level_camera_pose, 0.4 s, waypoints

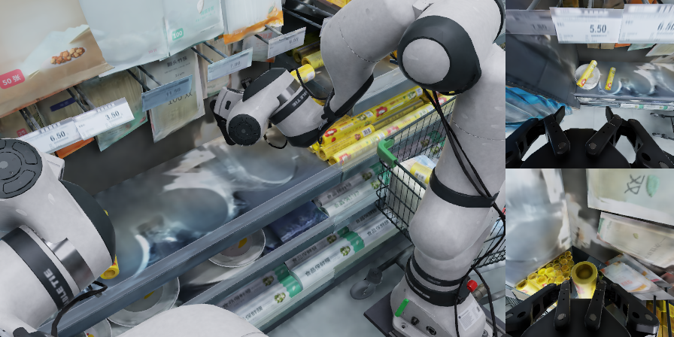R 16 782 1116, 10 41 91, -39 -82 41, 46. L -359 641 502, -32 86 39, 78 1 63, 89. Camera 1052, 0 68 73, 100 0 0
R504696529510541591461418541046 L410660376468586539578501563089

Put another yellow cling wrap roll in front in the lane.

R531696549505534594472410534006
